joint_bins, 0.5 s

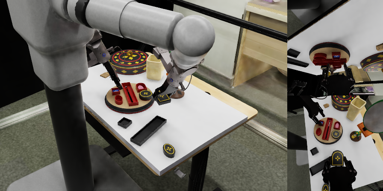R joints 88 73 -128 -112 43 14 25, 312 -192 121, 12 52 -85, 97 -23 0, 52. L joints -32 42 82 -121 85 -31 -67, 274 63 73, 37 -16 -91, 41 91 0, 61. Camera -359 -932 783, 51 66 -55, 79 -61 0

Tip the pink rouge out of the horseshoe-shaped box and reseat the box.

128 128 128 128 128 128 128 39 122 116 129 151 159 140 153 241
